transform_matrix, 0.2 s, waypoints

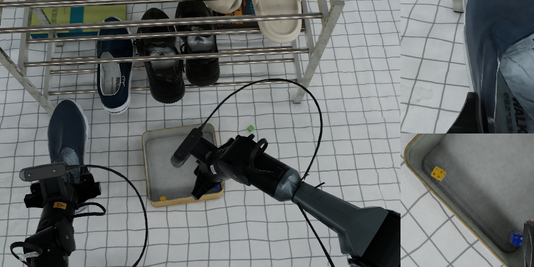R 271 65 120, 18 27 -94, 82 -58 -1, 12. L 256 352 144, 73 14 -67, 18 -98 -1, 70. Camera 12 74 1013, 36 0 -93, -1 -100 0
right matrix: 0.551 0.815 0.179 0.271 0.768 -0.579 0.274 0.065 0.327 -0.014 -0.945 0.120; gripper: 0.012
left matrix: 0.663 0.179 0.727 0.256 0.114 -0.984 0.138 0.352 0.740 -0.009 -0.673 0.144; gripper: 0.070

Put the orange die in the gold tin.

right matrix: 0.469 0.867 0.167 0.280 0.817 -0.498 0.291 0.081 0.335 0.000 -0.942 0.099; gripper: 0.000
left gripper: 0.052
